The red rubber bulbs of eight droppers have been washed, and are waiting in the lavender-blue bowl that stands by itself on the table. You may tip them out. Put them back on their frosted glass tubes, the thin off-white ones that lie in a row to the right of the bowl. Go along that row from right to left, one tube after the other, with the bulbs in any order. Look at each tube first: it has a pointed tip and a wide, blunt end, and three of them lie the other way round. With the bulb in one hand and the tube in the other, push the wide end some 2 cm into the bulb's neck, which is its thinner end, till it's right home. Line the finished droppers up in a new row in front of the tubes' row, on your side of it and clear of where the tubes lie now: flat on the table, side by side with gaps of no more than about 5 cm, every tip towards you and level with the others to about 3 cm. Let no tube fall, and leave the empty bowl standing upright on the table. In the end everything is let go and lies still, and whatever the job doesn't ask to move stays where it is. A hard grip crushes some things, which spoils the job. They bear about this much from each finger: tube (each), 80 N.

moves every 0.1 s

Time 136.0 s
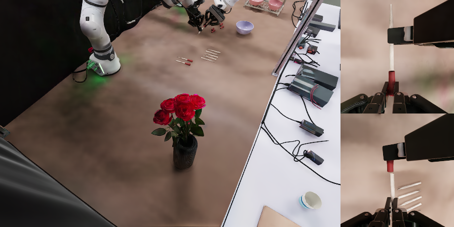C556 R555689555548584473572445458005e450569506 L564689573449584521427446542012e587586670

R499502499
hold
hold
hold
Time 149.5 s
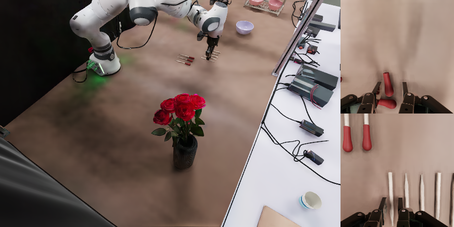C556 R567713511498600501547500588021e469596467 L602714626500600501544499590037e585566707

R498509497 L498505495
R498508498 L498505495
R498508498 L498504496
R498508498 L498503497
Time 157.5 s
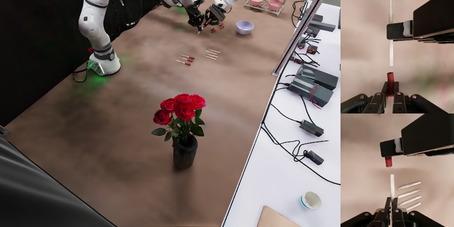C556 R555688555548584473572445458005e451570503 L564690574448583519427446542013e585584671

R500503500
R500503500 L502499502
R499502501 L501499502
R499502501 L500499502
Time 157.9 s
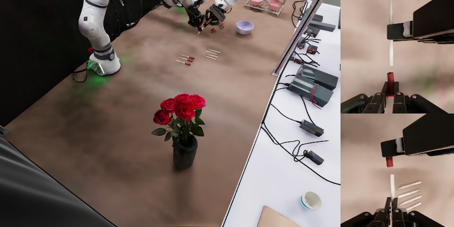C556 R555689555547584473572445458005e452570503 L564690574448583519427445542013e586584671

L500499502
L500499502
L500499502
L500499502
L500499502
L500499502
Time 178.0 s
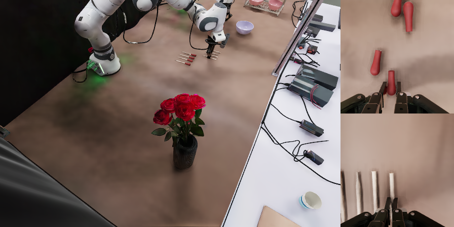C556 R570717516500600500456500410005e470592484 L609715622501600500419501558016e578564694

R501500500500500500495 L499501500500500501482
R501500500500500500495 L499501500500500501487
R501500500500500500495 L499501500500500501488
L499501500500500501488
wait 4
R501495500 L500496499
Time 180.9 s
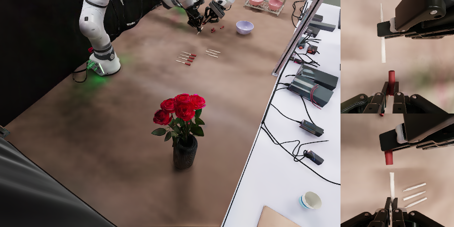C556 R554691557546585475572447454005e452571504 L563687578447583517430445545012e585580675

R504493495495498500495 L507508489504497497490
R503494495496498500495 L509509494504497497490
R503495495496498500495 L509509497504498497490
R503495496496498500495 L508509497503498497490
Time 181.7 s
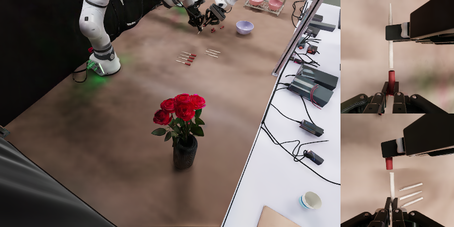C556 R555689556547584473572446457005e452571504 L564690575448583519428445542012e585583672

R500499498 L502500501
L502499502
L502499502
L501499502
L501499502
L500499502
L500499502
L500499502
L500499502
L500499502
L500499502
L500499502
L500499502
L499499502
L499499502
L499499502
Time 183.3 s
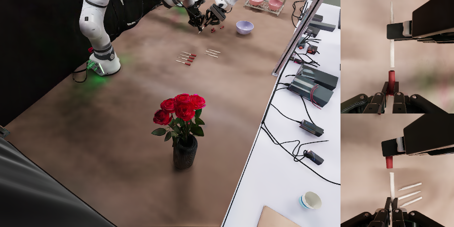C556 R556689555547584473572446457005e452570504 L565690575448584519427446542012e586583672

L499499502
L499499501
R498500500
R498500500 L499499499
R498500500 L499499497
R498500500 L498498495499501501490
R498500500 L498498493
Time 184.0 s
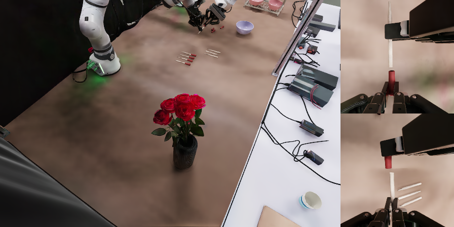C556 R556689555547584473572446457005e451570504 L565689575449584519427446542012e585583672

R498501500 L498498493500502501490
R498501500 L499498493
R498501500 L500499492
L501499492
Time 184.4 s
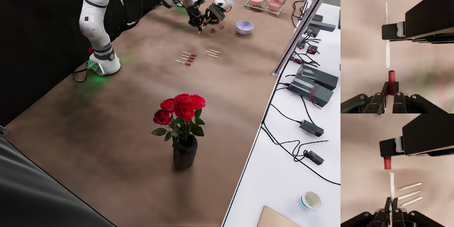C556 R555689555547584473572446457005e451570504 L564688576449583520428445543012e585583672

L501500491
L501501492
L501501492
L501501492
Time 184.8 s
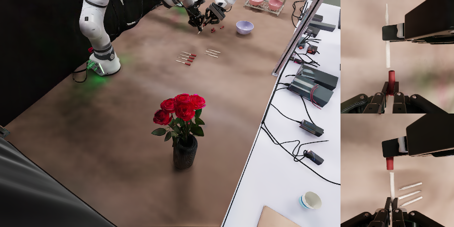C556 R555689555547584473572446457005e451570504 L564688575449584520428446543012e585583671

L500503493
L500505495
L501506497
L501504499
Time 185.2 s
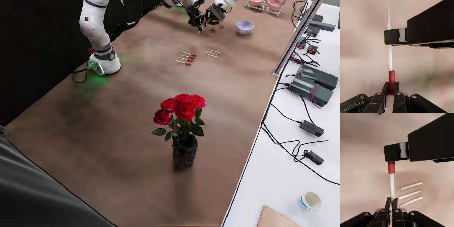C556 R555689555547584473572446457005e451570504 L564688573449583520428445543012e585584670

hold
hold
L500498501
L500498501
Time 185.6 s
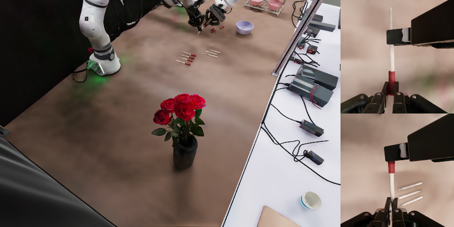C556 R555689555547584473572446457005e451570504 L564689573448583520429445543012e585585670

L499498501
L499498501
L499498501
L499498501
L499498501
L500498502
L500498502
L500498502
L500499502
L500500502
L500500502
L500501502
L499501501
hold
L499501500
L498500499
L498500497
L497500495
L496500493
L495501491
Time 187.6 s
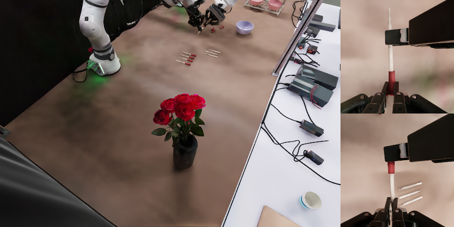C556 R555689555547584473572446457005e451570504 L564689573449583520429445544012e585585670

L493501487
L491500484
L490500480
L488500476
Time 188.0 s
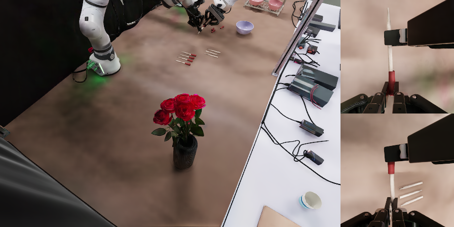C556 R554690555547584473573446457005e451570504 L563689573450584521429446545012e584585669

R502498501 L487499474
R502498502 L485499472499497502490
R502498502 L484499472499497503490
R503498503 L484499472499497503490
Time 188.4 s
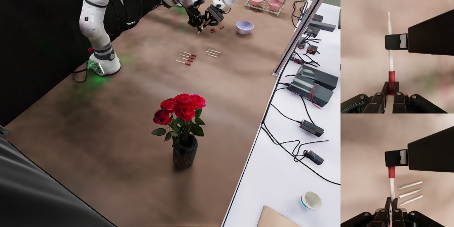C556 R555689555547584472572446457005e451570504 L563689571452585521428448546012e583585667

R502499502 L485500475500496503490
R502500502 L487500478500496504490
R502500502 L489500481500496504490
R502500502 L490500482500497504490
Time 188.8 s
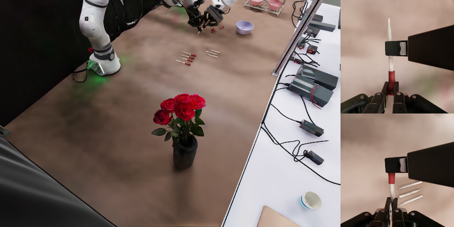C556 R554689555547584472572446457005e451570504 L562689569452585521428448546012e583586666

R502500502 L490500483500497504490
R502500502 L491500484500497504490
R502500502 L491500485500497503490
R502500502 L493500486499497503490
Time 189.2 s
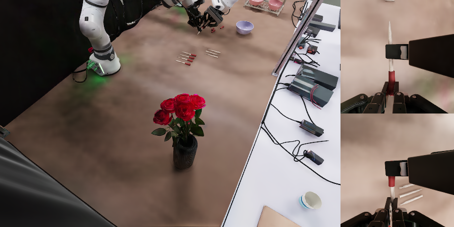C556 R554689555546584472572446457005e451570504 L561689568451584522428447545012e583588665

R503499503 L494499488499497502490
R504498504 L494499489499497502490
R504498504 L494498489499498502490
R504498504 L495498489499498502490
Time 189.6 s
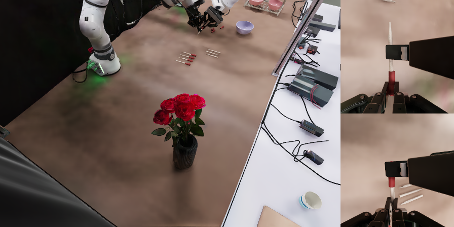C556 R554690554546584472572446457005e451570504 L561689567451584522428446544012e583588665

R504498504 L496498491499498502524
R504498504 L497498493499498502524
R504498504 L505498505499498502524
R503499502 L514498518499498502513
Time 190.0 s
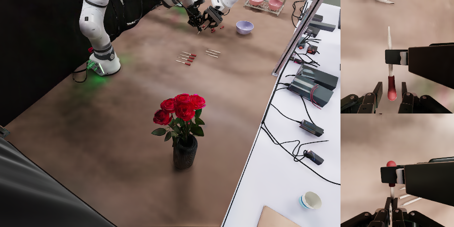C556 R555689555547584473572446457005e451570504 L560689567450584521428446544035e583588665

R501500499501502500495 L525497533
R499501497503505500495 L533496546498498501500
R492502492510515501495 L540495556496501498500
R487502486517525502495 L544494561494502495500
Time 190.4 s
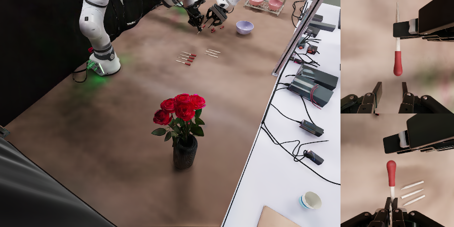C556 R554689555544586474569449448005e451570504 L570689576449584520428446544036e586584672

R480502477524538503495 L545494559492505490500
R474501470528548504495 L545495557490507486500
R467504465529555505495 L547498555489509483500
R462508464528558507495 L551501556489511480500
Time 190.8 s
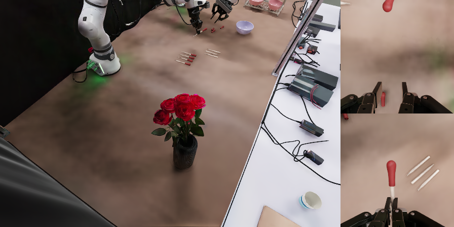C556 R550691549529594483535473410005e450568499 L583688588458590513426458553036e585574684

R460516464524560509495 L554508557490512478500
R459522466522561511495 L556513558490512477500
R462530471517556511495 L556519558491512477500
R466536475514549510495 L556523558492512477500
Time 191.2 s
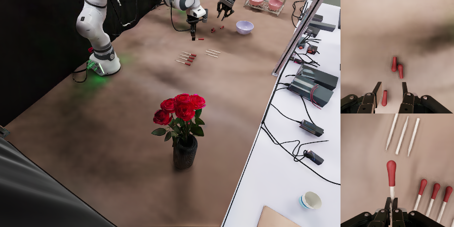C556 R541698539511599493477496403005e449567494 L598691600478597506426480564036e578565693

R474538482509535508495 L550525554493511479500
R481541489505524506495 L546526549494510481500
R487539496503513504495 L535523540496508485500
R491537500502507503495 L527519532498507488500
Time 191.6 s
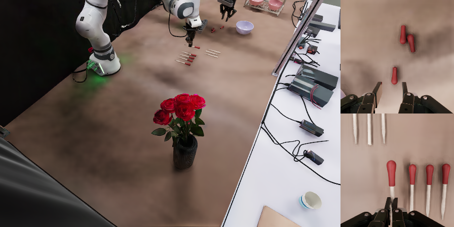C556 R537708535505600497455500411005e452569492 L609700610494600500429496571036e576562696

R494530501501504502495 L518511523499505492500
R496523501 L513505517500503494500
R498516501 L509500513500502495500
R499511500 L508499511500502496500
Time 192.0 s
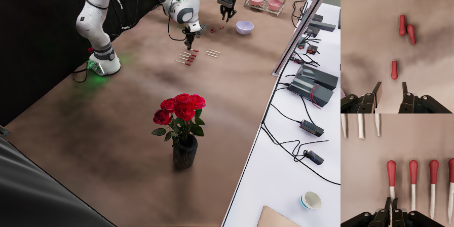C556 R535713536503600499453500412005e455572492 L611702612497600500431498572036e576562697

R500508500 L508499511500502496500
R500507499 L508499512501502496500
R500507499499500499516 L507499511501501497500
R500507499499500499516 L505498509
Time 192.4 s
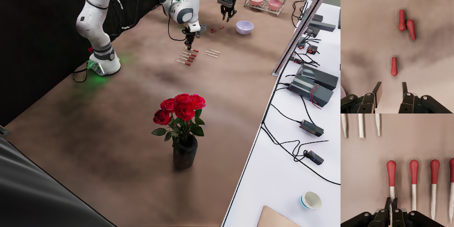C556 R535714536504600499452501412010e455572492 L612702614499600500431499573036e575562697

R500507499499500500516 L503497505
R499507499498500500505 L501498502
R500505499
R501503499
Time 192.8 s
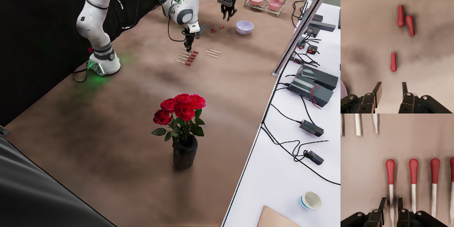C556 R535715536503600498452500412021e455572493 L613701615501600500432500573036e574561697

R502501499 L498502498
R502499499 L499502498
R502499499 L499502498
L499502499
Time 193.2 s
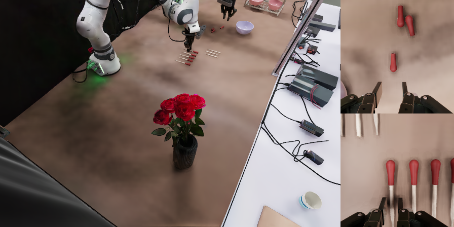C556 R535715536504600497452500412021e456572493 L613701615501600500432500573036e574561697

L499502499
L499501498
L499501498
R500494500 L499501498
R500487500 L499501498
R501475499 L499501498
R501465499 L499501498
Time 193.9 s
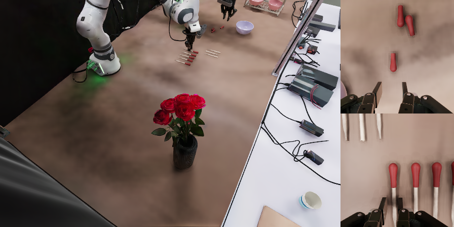C556 R537714536505600497452500412021e455572493 L613701615501600501432500573036e574561697

R510461493500499502500 L499501498
R520460489501499503500 L499501498
R532470484502498504500
R540481483503498505500
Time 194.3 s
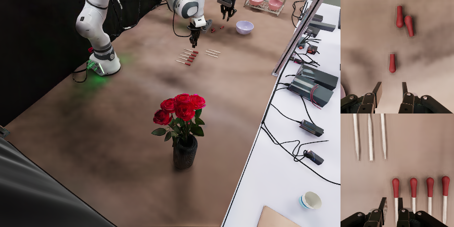C556 R545704532506600495452498412021e455571492 L613702616500600501432500573036e574561697

R545491484504497505500 L501499498
R549500488505497506500 L501499498
R548505491506497506500 L501499498
R546506494506497506500
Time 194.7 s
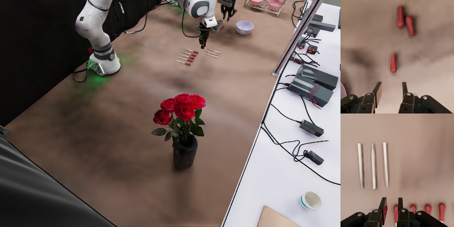C556 R560702525504600495453497412021e460577489 L613702615500600500432500573036e574561697

R533505499506497505500
R520502503506497505500
R508499507505498504500
R500497508505498504500
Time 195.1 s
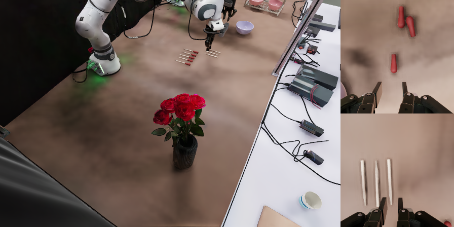C556 R568704523503600496453498412021e465584489 L613702615500600500432500573036e574561697

R496495509505498504500
R495494509505497504500
R495494509504497504500
R496495508504498503500
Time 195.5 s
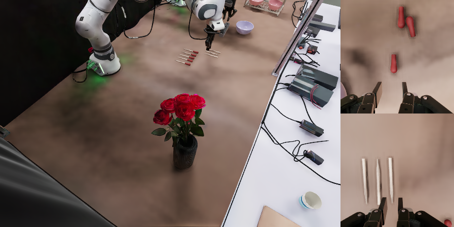C556 R567704524501600498454499411021e465584489 L613702615500600500432500573036e574561697

R497497506503498502500
R498498503
R498500501
hold
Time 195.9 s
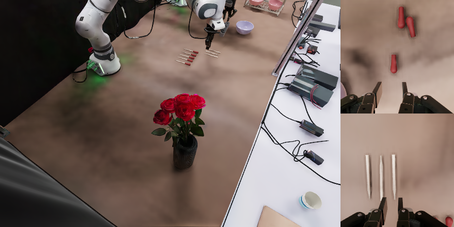C556 R567703525500600500455500411021e465584489 L613702615500600500431500573036e574561697

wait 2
R503502497 L498501499
R507503495 L496503497
R513507492 L492507494
R519512490 L490512491
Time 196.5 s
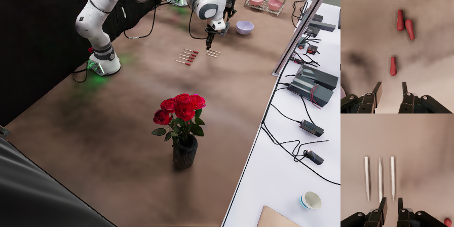C556 R568703524499600500455500410021e466585488 L611702614499600500432499573036e575561696

R521519491 L491518491
R521525491 L494523492
R516527494 L499526494
R511526496 L503526497
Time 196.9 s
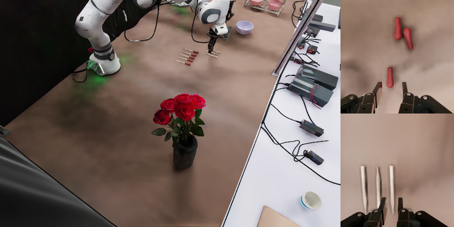C556 R571709522498600502455501411021e469591488 L607707612498600501432498573036e577564694

R508521498 L505523498
R508517499498500498500 L506519499
R508511499498500497500 L507514499499500497500
R509509499497499497500 L506511499499500496500
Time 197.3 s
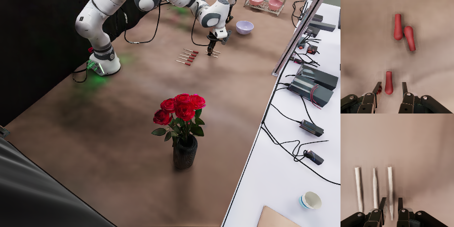C556 R571714522497600502455501411021e471594487 L608713612497600500431498573036e581567692

R509507498497499497500 L506508499500500496500
R509507498497499497500 L505507499500500496500
R509507498497499496500 L505506499500500497500
R509507498497500496500 L505506500500500497500
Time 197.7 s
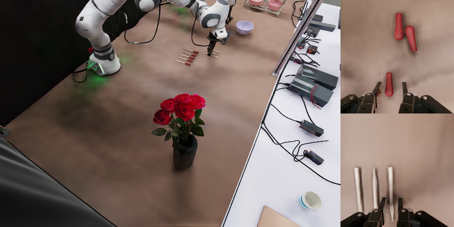C556 R571715522497600502455501411021e471594488 L607714611498600501431498572036e581567691

R508507497497500497500 L506505500500500497500
R508506497497500497500 L506505501500500497500
R508505497497500497500 L505504500499501497500
R508504498497499497500 L505503500499501497500
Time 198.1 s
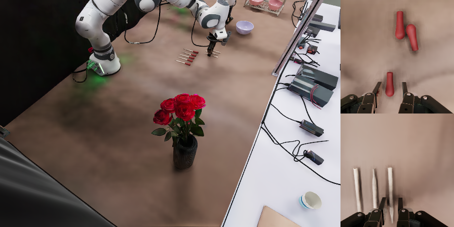C556 R572715522497600502455501411021e471595488 L608714611498600500431498572036e582568691

R508504498497499497500 L504503500
R507504498498499497500 L502502501
R505503498498500498500
R504502497
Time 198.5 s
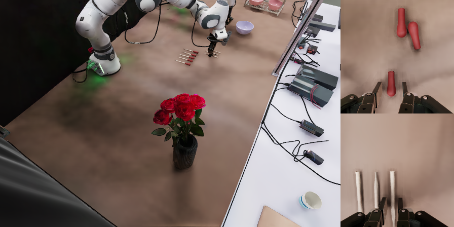C556 R573716522499600501456500410021e472595489 L609715611500600500431500573036e582568691

R502500497
R501499498
hold
hold
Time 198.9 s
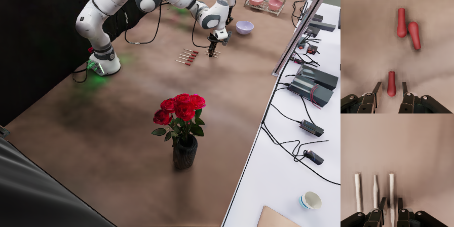C556 R574716521500600500456500410021e472596489 L609715611500600500431500573036e582568691

hold
hold
R499500501500500500479 L500499501500500500464
R499500501500500500479 L500499501500500500464
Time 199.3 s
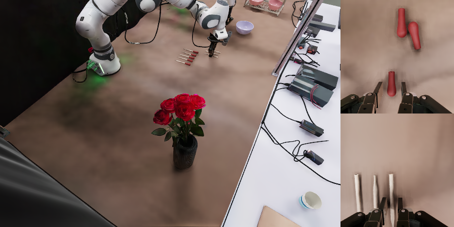C556 R574716521500600500455500411013e472596489 L609715611500600500431500573026e582568691

R499500501500500500480 L500499501500500500467
R499500501500500500495 L500499501500500500482
R499500501500500500495 L500499501500500500487
R499500501500500500495 L500499501500500500488
L500499501500500500488
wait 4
R499495500 L500495501
R499490500 L499490501
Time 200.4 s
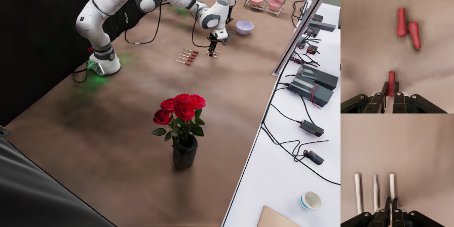C556 R574716522500600500455500411005e472595489 L609715611500600500431500573012e582568691

R498476500500499500495 L498476500
R498462501500497500495 L497464500
R492450505498489497495 L490453499503498503490
R485442509496481496495 L483447499505497506490
